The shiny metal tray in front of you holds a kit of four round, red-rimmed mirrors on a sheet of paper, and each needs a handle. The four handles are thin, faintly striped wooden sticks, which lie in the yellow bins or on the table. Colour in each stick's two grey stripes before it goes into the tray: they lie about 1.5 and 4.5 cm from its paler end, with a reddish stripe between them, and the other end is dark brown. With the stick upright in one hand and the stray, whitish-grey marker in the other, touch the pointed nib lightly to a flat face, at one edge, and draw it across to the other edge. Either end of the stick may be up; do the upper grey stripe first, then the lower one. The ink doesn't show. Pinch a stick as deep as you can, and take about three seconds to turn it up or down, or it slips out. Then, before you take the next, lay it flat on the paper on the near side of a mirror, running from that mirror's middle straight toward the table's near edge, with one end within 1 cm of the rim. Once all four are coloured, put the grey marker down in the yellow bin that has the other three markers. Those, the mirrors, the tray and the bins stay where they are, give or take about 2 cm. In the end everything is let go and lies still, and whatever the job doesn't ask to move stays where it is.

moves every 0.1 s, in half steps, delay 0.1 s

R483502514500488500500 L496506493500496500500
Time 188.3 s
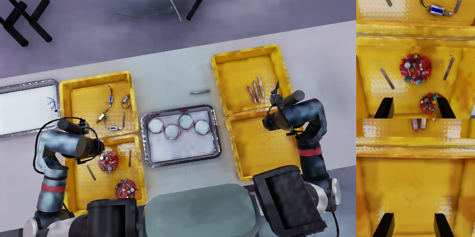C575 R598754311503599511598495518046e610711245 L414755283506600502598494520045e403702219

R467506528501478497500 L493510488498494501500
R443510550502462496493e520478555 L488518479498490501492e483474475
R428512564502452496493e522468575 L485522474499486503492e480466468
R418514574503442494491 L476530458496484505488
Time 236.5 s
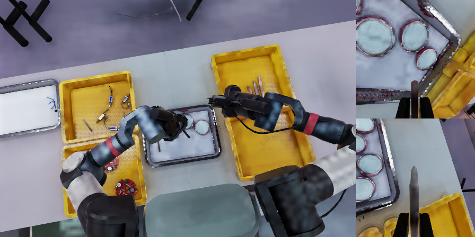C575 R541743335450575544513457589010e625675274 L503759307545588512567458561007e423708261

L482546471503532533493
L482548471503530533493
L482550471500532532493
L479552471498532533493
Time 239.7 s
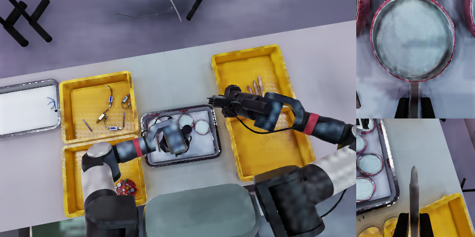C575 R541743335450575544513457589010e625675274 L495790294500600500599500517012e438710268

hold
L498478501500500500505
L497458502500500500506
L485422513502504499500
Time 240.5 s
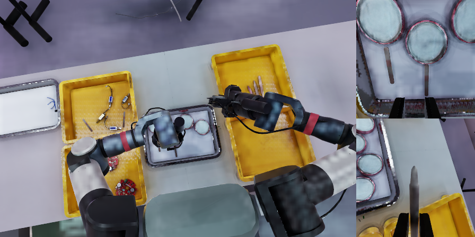C575 R541743335450575544513457589010e625675274 L485771298500600500599500511019e427702271

L377488563502506499500
L370500562502506499500
L369500560500506500500
L377502556501504502500
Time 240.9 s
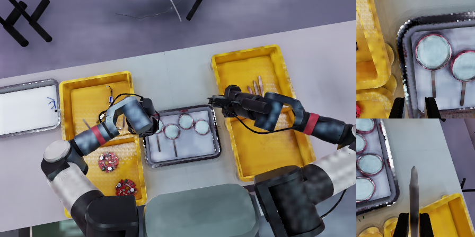C575 R541743335450575544513457589010e625675274 L460768310501600500600499503019e413692267

L389504551503504501500e477486483
L412508543e490496490
L426514532500500500500
L453512522
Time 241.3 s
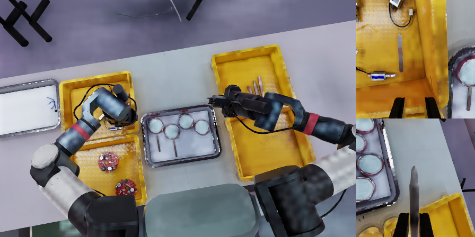C575 R541743335450575544513457589010e625675274 L439770319501600501600499499019e408689265

L464506518500500500500
L486500512
L497498506
L504498502
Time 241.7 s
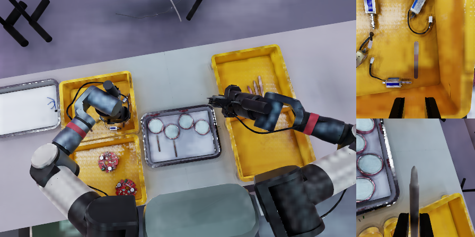C575 R541743335450575544513457589010e625675274 L433771322500600500600500499019e408689265

L502498503
L502498503
L502498503
L502498503
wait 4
L500518509
L503534517
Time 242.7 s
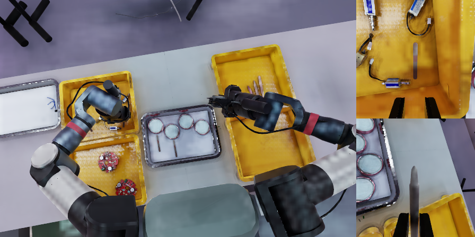C575 R541743335450575544513457589010e625675274 L433771323501600501600499499019e409689266

L505554525
L504564532497502499500
L505562520
L503554510
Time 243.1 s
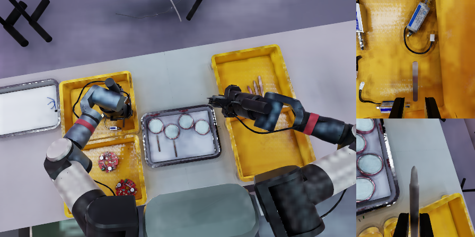C575 R541743335450575544513457589010e625675274 L434781328501600500600499498019e416693270

L501542502
L500530500
L502520499
L499514498
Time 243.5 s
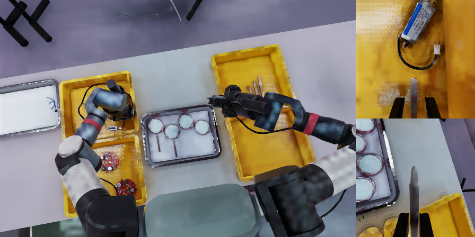C575 R541743335450575544513457589010e625675274 L434790329502600500600498498019e423697272

L499506498
hold
L498502497
L498502497
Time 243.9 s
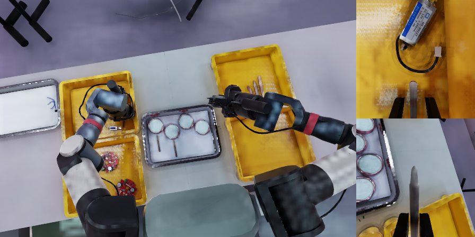C575 R541743335450575544513457589010e625675274 L434791329502600500600498498019e424698273

L498502497
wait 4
L499502498500500500480
L499502498500500500480
L503502498500500500492
L503502498500500500493
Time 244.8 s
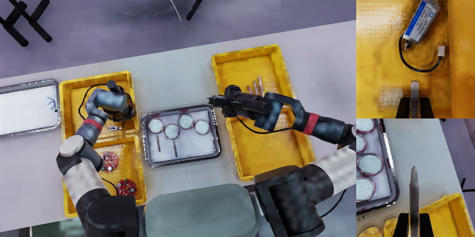C575 R541743335450575544513457589010e625675274 L434791329501600500600499498007e424697272

L503502498499500498493
L503502498499500498493
L503482498
L503460498
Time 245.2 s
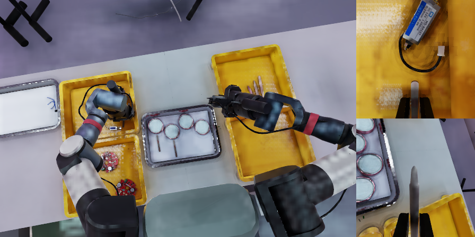C575 R541743335450575544513457589010e625675274 L434790329501600500600499498007e423697272

L500424504
L499400507
L516404512505490493493
L532422512507480484493
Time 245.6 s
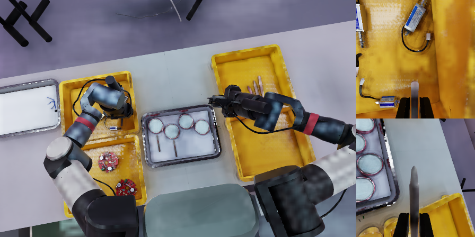C575 R541743335450575544513457589010e625675274 L435776328502600499600498500007e416692270

L549442509507472475493
L558454509504466470493
L560462509501466469493
L560462509501466469493
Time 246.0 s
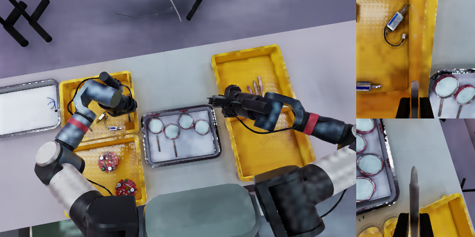C575 R541743335450575544513457589010e625675274 L446765330520598504596480522007e411690267

L560462508500466468493e496520481
L560462508497468467493e499522482
L560464505495468466493
L560464508495470466493
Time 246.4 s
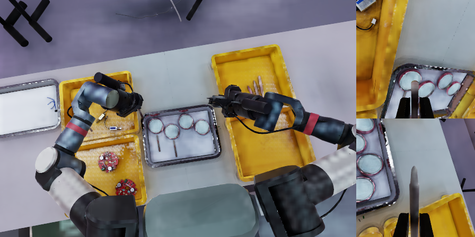C575 R541743335450575544513457589010e625675274 L456759331537592509583463542007e411693264

L557466507492470465493
L556468505491470464493
L553468504489472465493
L550468504487472466493
